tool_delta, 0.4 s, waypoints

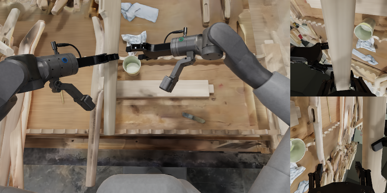R -64 593 329, -90 42 14, -43 -90 -10, 71. L -134 544 289, 58 66 47, -80 58 17, 30. Camera 824, -5 96 28, 100 5 0

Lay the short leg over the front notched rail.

R461553445505494490501 L500500500500500500470
